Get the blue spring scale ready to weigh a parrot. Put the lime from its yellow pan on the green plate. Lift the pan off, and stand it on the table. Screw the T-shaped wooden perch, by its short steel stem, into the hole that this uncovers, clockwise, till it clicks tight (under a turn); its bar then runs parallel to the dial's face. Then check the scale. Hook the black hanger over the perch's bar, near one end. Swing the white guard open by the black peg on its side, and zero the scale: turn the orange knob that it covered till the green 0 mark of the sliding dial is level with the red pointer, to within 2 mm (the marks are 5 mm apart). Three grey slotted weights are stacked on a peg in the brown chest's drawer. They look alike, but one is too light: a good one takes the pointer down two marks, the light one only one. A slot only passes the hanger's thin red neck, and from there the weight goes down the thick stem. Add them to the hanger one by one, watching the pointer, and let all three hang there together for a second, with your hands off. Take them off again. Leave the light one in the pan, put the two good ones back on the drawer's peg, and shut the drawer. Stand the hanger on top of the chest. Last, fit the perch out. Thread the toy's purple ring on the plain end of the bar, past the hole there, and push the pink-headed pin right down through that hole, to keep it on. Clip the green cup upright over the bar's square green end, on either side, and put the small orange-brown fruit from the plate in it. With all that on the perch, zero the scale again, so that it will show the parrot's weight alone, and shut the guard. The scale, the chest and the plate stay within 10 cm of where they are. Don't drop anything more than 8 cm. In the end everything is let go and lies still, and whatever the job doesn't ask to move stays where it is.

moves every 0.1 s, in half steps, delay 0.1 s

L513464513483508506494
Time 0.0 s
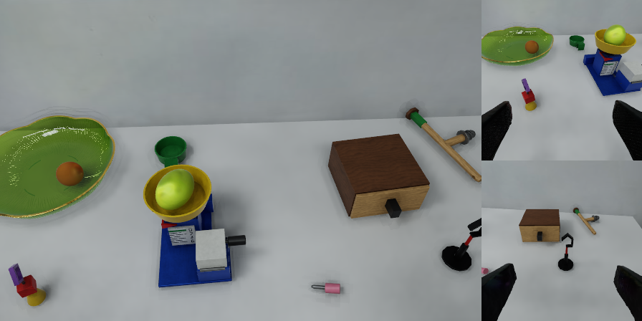C546 R576600295495530595600498505100 L437605292510538592600497491100

L527426525465516512494
L541398548458522517491
L549392562455526517494
L555418577454526519491
L560436587453528521494
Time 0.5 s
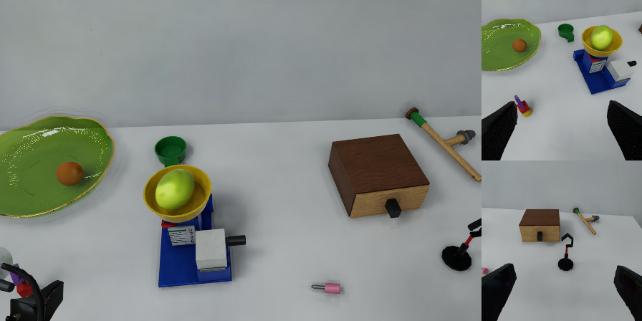C546 R576600295495530595600498505100 L443590299515561578598502480087

L568462594453526516492
L569478599455526517495
L572498598458526517493
L576512596461526514495
L577530590462526513493
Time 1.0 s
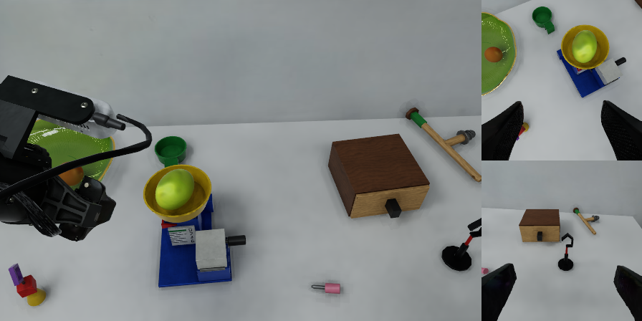C546 R576600295495530595600498505100 L455585319516585550592505462075

L579540586463524511495
L579552579463524511494
L579560575465524512500
L554540546477516507500
L533518519487510502500
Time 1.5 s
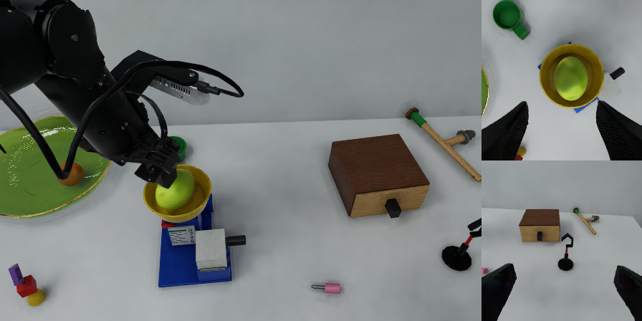C546 R576600295495530595600498505100 L469595337513596524585502447066

L515500502497504498500
L512492500
L512492500
L512492500
L512492500
L512492500
L512492500
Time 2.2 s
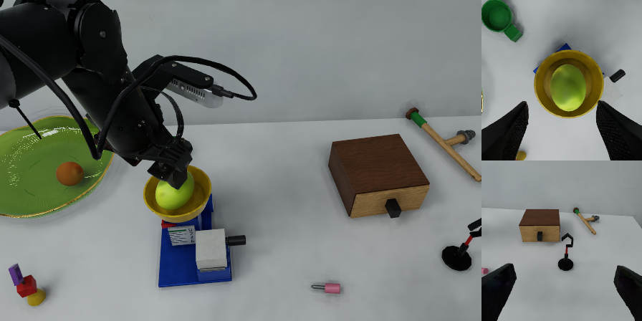C546 R576600295495530595600498505100 L470597338512597521583501445066

L510496499
L505498499
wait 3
L507520504
L509536508
L510542511
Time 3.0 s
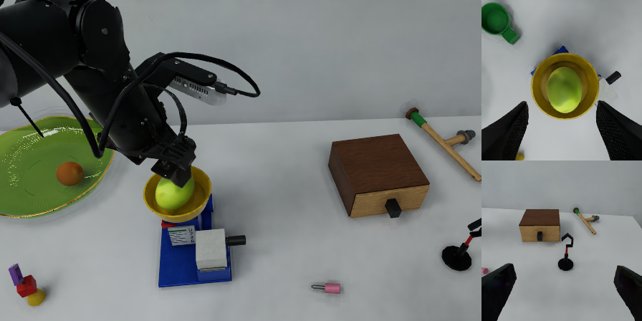C546 R576600295495530595600498505100 L472597339513597521583500444066

L508542510
L508538510
L507532509
L506526506
L504522505
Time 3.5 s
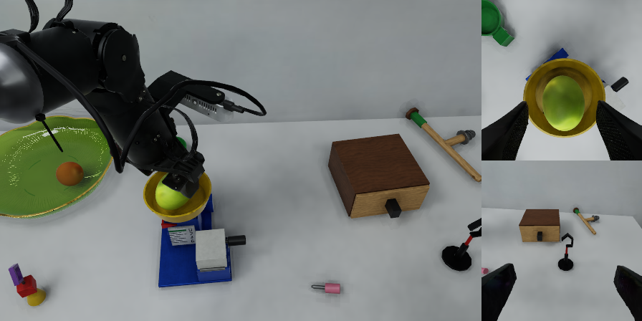C546 R576600295495530595600498505100 L473604340513597520583500444066

L504522505
L502524504
L502524504
L502520504
L502514504
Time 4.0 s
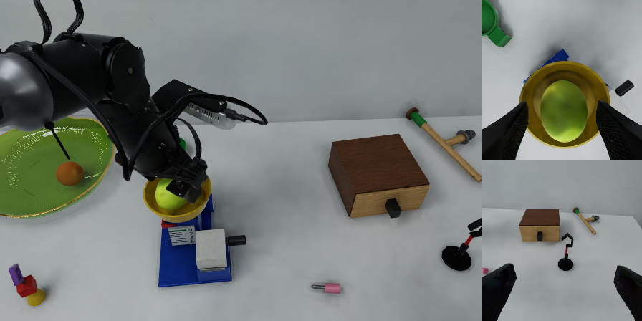C546 R576600295495530595600498505100 L474608341513597520583500444066

L502508501
L500506500
L500506500
L500506500
L500506500
L500506500
hold
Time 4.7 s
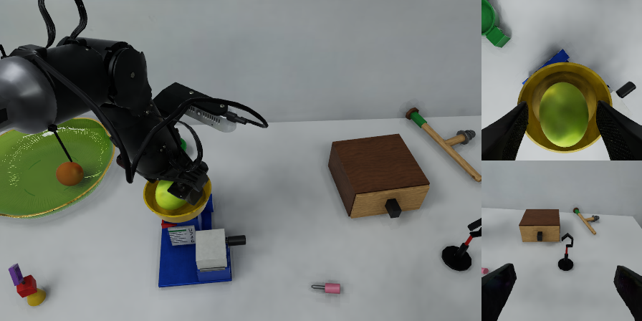C546 R576600295495530595600498505100 L474609341513597520583500444066

hold
hold
hold
hold
L500498500500500500495
L500498500500500500495
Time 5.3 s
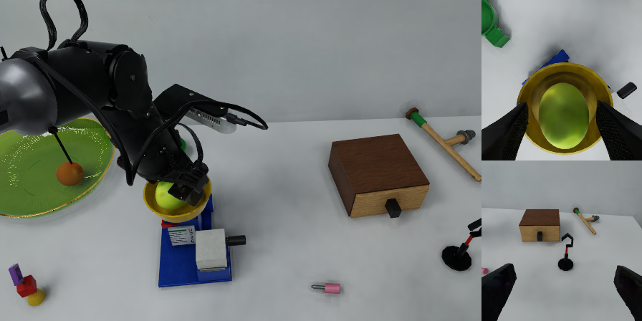C546 R576600295495530595600498505100 L474609341513597521583500444065

L500498500500500500492
L500500500500500500492
L500498500500500500492
L500500500500500500492
L500500500500500500492
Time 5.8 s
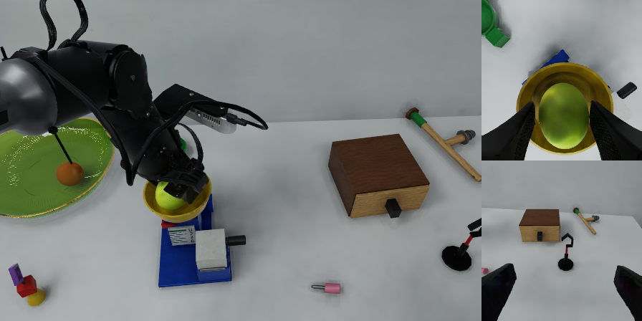C546 R576600295495530595600498505100 L474609341513597521583500444051

L500500500500500500492
L500500500500500500492
L500498500500500500492
L500498500500500500492
L500500500500500500495
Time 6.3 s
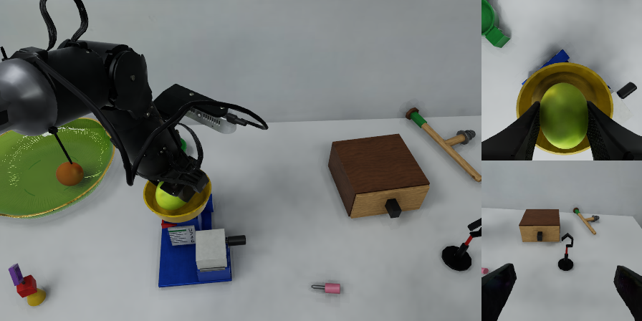C546 R576600295495530595600498505100 L474609341513597521583500444041

L500500500500500500495
L500464500500500500506
L498430499
R475460511490488494495 L479410508505496499500
R451420524480474486495 L457406518511490497500
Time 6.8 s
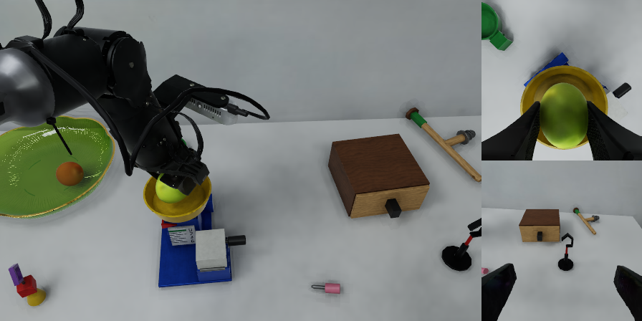C546 R576600296495531595600498506099 L475604341514597521583500444041

R422390542476462481492 L419436538517482494500
R407382554476458479492 L390464556524476491500
R396402566475458476492 L375484565528474489500
R389420574476462474492 L373492569530474488500
R383442579479466473492 L376496568525474489500
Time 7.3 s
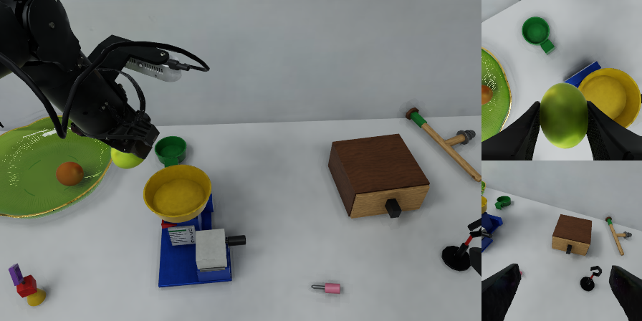C546 R559580304475548584594490534089 L457596350515593534590501456041

R380458580481466473492 L376500568522472490500
R369480576483466474492 L377508566514472492500
R363494570485466475492 L377522566509470493500
R358512560487466476492 L377530566499470497500
R358522555489468475492 L379532567496468500500
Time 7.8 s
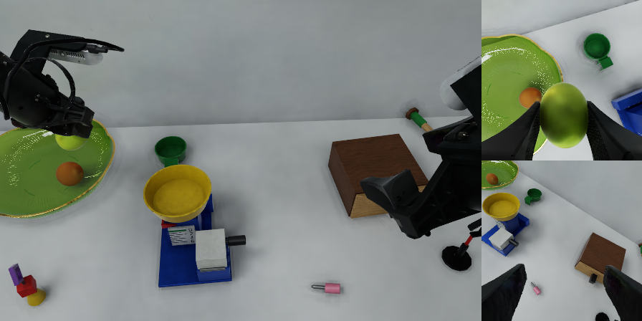C546 R532574320466564569581482556077 L433599363513588546597500474041

R359538546489468475492 L379534563493466500500
R358546539491468476492 L377540558487466502500
R363558528493470477492 L384556550486468503500
R363566519493470477492 L389570546486468503500
R366574506494472478492 L423596529489478503500
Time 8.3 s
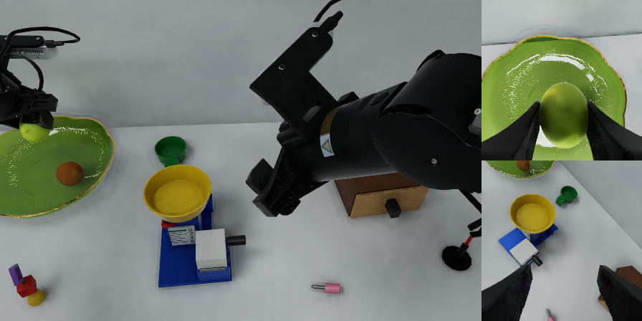C546 R502583328463575555563477574065 L411609377503590543600498496041

R369580501497472477492 L451616515493486503500
R372584496496472479492 L474596505498494503500
R373586494496472479492 L484570504
R418556498498480485492 L488532505
R460528497501488491492 L491506504
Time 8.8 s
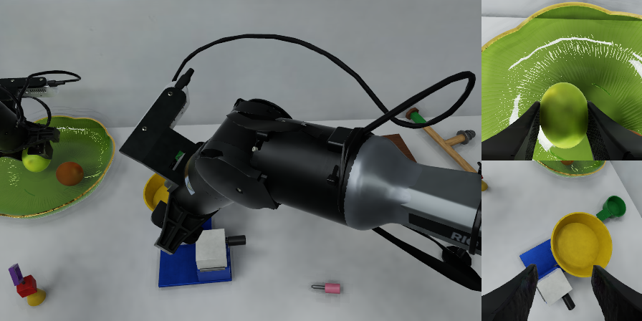C546 R475601328464582544545473585053 L403629379499592538600499504041

R490504501500496496492 L492496502
R496496502501498498492 L495496501
R497498501501498498492 L495496501
R497500501501498498492 L495494501
R497500501501498498492 L493494500
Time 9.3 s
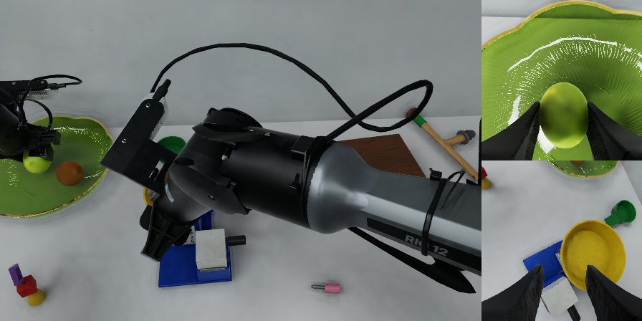C546 R473603328465583543542473587041 L403630379499592539600500504041

R498500499501498498495 L493494500
L495494501
L495494501
L495494501
L493496500
L495494501
L495494501
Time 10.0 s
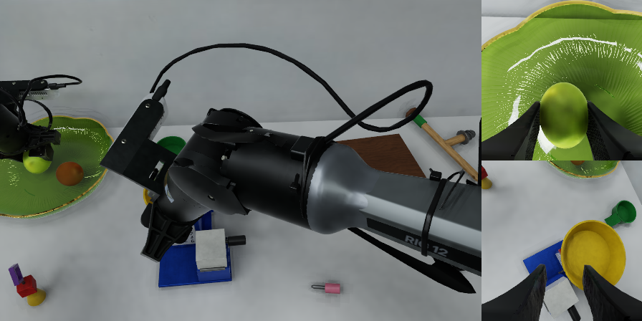C546 R473603328465583543542472587036 L403630379499592539600500504041

L495494501
L493494500
L493494500
L495494501
L496496502
L495496501
L496494502
L496496502
L496496502
L495494501
L495496501
L495496501502500501523
L496496502502500501523
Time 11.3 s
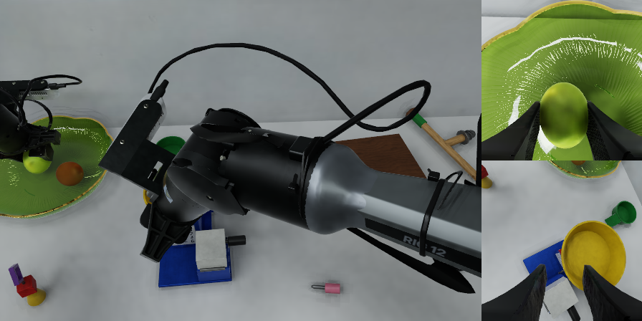C546 R472603327465583543541472587036 L403630379499592539600500504045

L496496502502500501513
L496496500
L496496500
L496496500
L496466491
L497438482
L498422476
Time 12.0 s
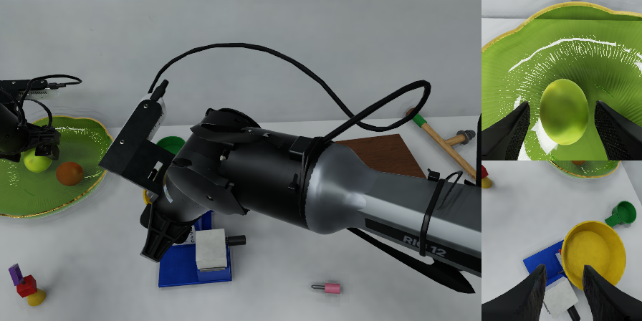C546 R472603327465583543541472587036 L403628379499592540600500504063

R494512506 L496416472
R490522508 L495426469
R488526509 L494438471
R487520511 L494448475
R486512508 L492458479
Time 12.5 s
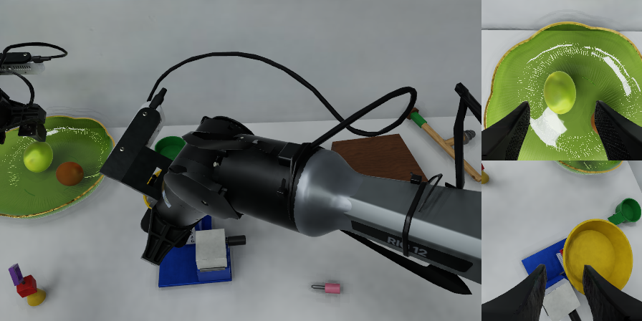C546 R472607328466584543540472587036 L404614375500591541600499503063

R485512510 L489472487
R485512510 L489480491
R485514510 L489486496
R486512508 L489488496
R488512509 L489486496
